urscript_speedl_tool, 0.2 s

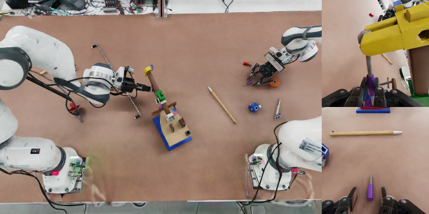R 537 1025 534, -67 62 -41, -53 0 85, 42. L -44 929 435, 94 35 -4, 29 -83 -48, 13. Camera 1042, -1 94 34, 100 1 0

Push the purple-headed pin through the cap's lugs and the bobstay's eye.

speedl(in_tool([0.001, 0.002, -0.001, 0.00, 0.00, 0.00]), a=5) # right
rq_move(252) # right
speedl(in_tool([0.000, 0.000, 0.000, 0.00, 0.00, 0.00]), a=5) # left
rq_move(255) # left
